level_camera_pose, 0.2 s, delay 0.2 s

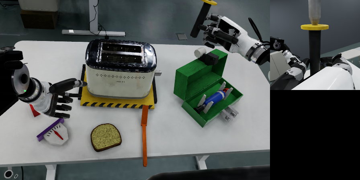R 224 348 542, -99 -16 5, 0 29 96, 19, tips 19 132 183, 23 172 204, 3 129 154, -17 138 147, -37 148 142. L -86 507 392, 79 30 53, -35 94 0, 45, tips -27 98 198, -31 176 207, -4 124 152, 14 136 145, 32 148 139. Camera 690, 9 77 63, 99 -12 0
R556587386401484505500529596019t500500500i500500500m500500500r500500500l500500500 L478627348579530553465594500045t500500500i500500500m500500500r500500500l500500500

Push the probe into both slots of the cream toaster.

R540586386416450522482562576000 L478627348579530553465594500044
